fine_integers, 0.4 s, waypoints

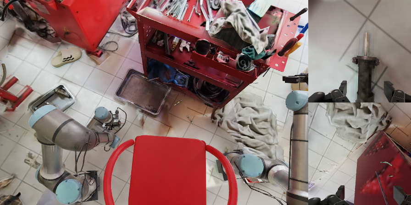R 380 -689 625, 49 0 -87, -2 100 -1, 87. L 410 297 56, 0 -1 -100, -100 0 0, 68. Camera 64 29 1454, 32 -4 -95, -14 -99 0
38019,-68864,62508,-346,26346,-28,8742,40986,29686,5640,22115,-22209,171,6839

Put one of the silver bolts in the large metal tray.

38020,-68864,62510,-346,26346,-28,8744,40944,29707,8543,21966,-22339,8,6768
